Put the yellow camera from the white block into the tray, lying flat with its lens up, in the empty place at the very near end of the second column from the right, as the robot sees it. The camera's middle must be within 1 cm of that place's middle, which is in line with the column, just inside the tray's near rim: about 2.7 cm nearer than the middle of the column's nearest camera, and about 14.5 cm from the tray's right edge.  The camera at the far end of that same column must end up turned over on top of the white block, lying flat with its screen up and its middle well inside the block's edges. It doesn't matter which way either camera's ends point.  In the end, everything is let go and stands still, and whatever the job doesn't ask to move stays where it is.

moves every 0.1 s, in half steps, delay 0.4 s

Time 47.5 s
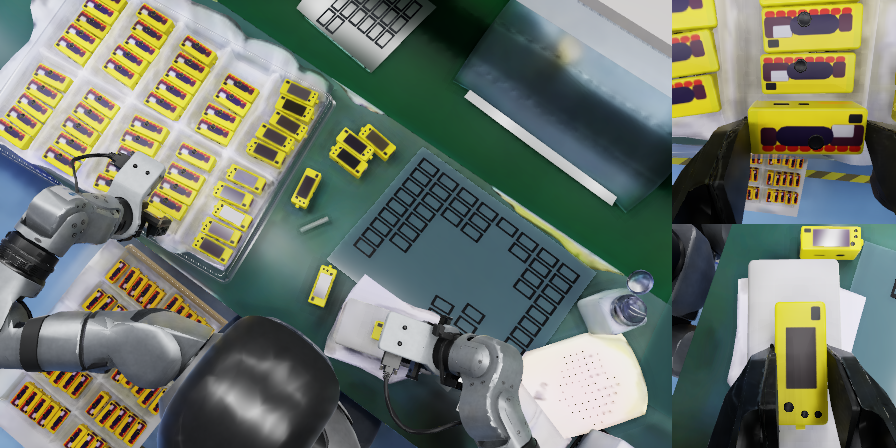C580 R518713250446582519532499595025e555675197 L428724293514597522587499451060e404665251

R503504501 L502508496
R503506501 L504510495
R504508502 L504512495
R503510501 L505512497
R504508502 L503510498
R504510502 L501508497
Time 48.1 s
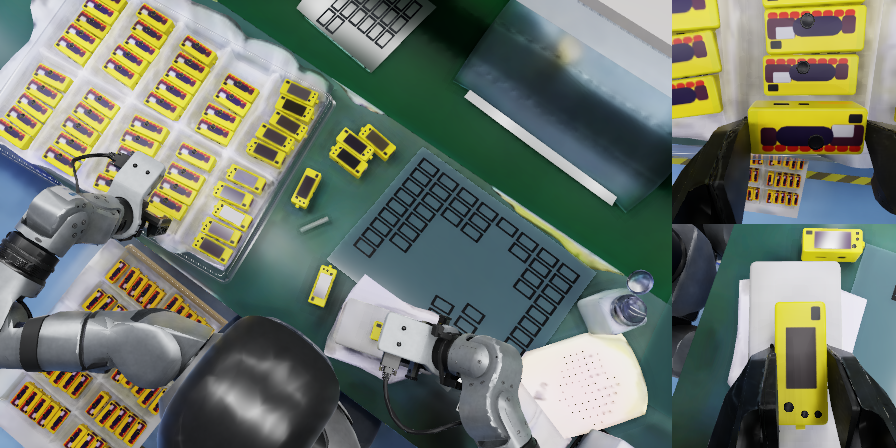C580 R517713250445582519531499595025e555675197 L428724293513596523587500451060e404665251

R504510502 L502508499
R504512502 L502510499
R503512501 L503510498
R501512502 L502512499
R502512503 L502512499
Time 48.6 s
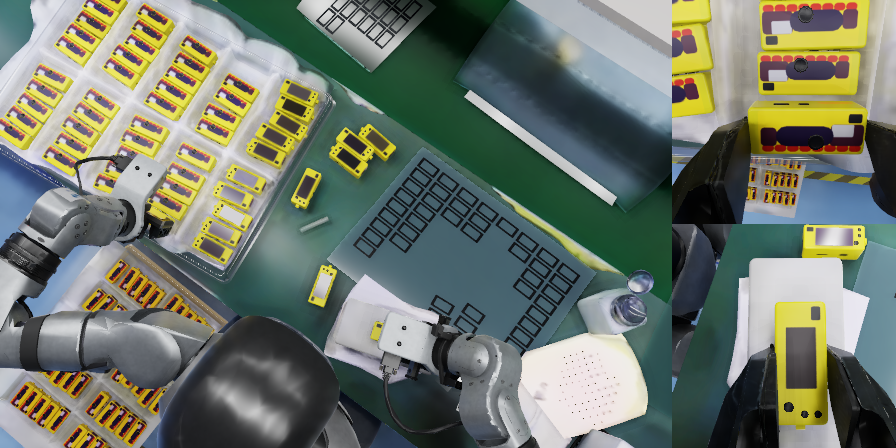C580 R518714250445582518531500595025e555676197 L428726293513597522588499452060e404665252

R502510503 L502514499
R504510502 L502514499
R503508501 L504514499
R503510501 L502514499
R503510501 L502514499
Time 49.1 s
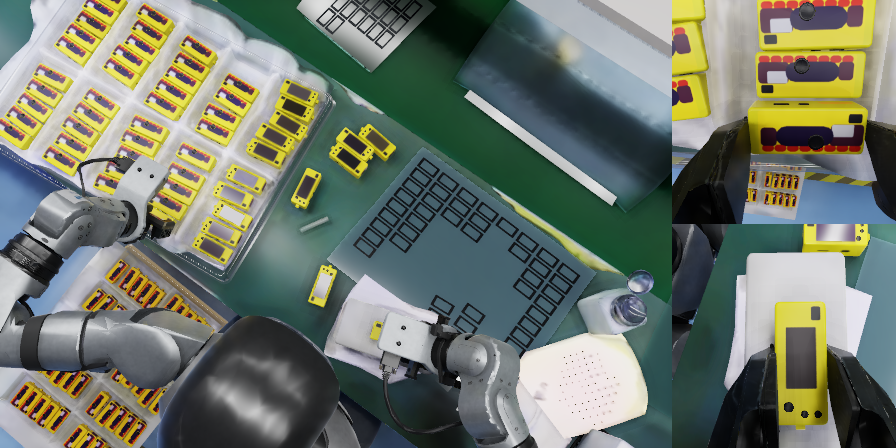C580 R518716250445582518531500595025e555676197 L428728293513597523588499452060e404666252

R503508501 L502510499
R501508502 L502510499
R501510502 L502510499
R501510502 L502508499
R503506501 L503504498
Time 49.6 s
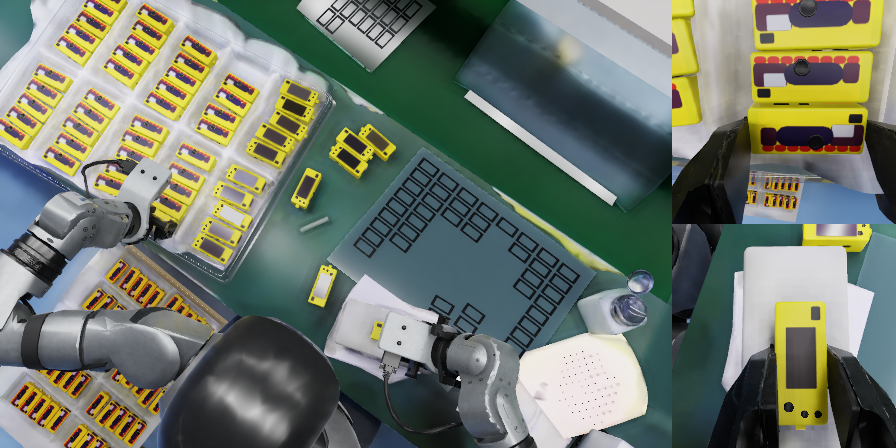C580 R518717250445582518531500595025e555677197 L428731293513597522587499452060e404667252

R503504501 L502504499
R500500500 L500500500
hold
hold
hold
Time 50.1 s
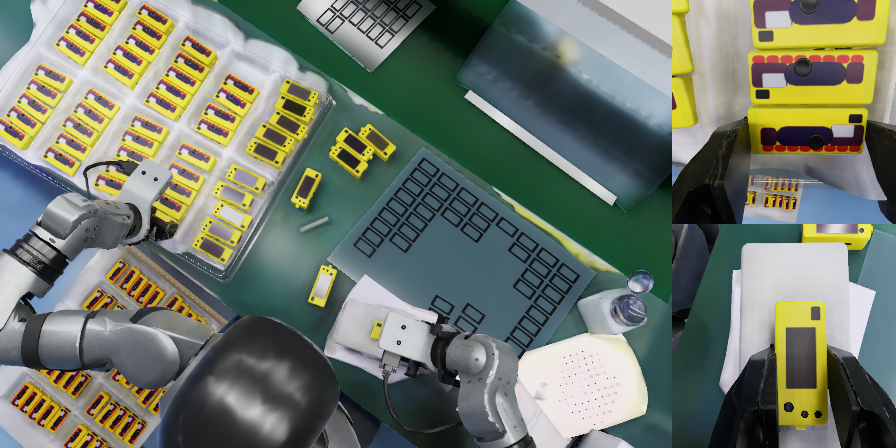C580 R518718250445582518531500595025e554678197 L428732293513597523587499452060e404668252

hold
R501500502500500500521 L500500500500500500514
R500500500500500500521 L500500500500500500511
R500500500500500500515 L500500500500500500507
hold
